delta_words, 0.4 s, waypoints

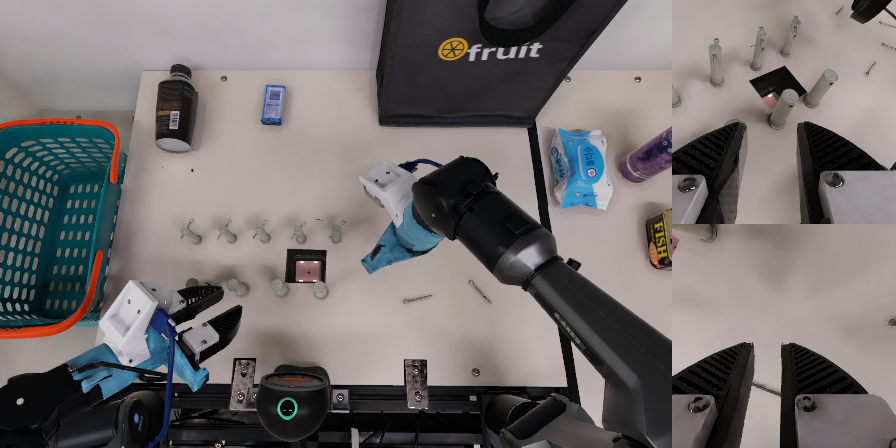R 95 606 146, -7 100 3, 80 4 59, 18. L -166 583 54, 64 58 51, 74 -26 -62, 32. Camera 691, -1 96 29, 100 1 0

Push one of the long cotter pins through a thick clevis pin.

R right 19 down 7 near 26 tipaway 1 ccw 28 tipright 2 open 1 L right 0 open 1
